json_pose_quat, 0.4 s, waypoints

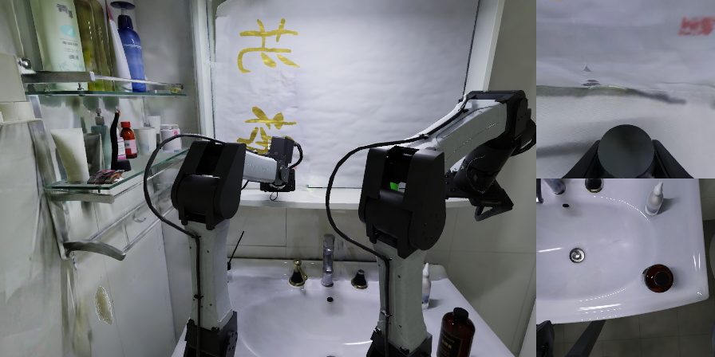R 194 -326 419, 46 -1 -89, -6 -100 -1, 98. L 486 59 393, 92 7 -38, 7 -100 -1, 30. Camera -402 19 665, 96 7 -28, 7 -100 -1
{"right": {"position": [0.194, -0.326, 0.419], "rotation": [0.000, 0.971, -0.028, 0.237], "gripper": 0.098}, "left": {"position": [0.486, 0.059, 0.393], "rotation": [0.026, -0.831, -0.026, -0.556], "gripper": 0.030}}

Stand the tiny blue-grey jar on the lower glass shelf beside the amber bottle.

{"right": {"position": [0.194, -0.326, 0.418], "rotation": [0.001, 0.971, -0.028, 0.237]}, "left": {"position": [0.412, 0.197, 0.482], "rotation": [0.171, -0.787, -0.242, -0.541], "gripper": 0.000}}
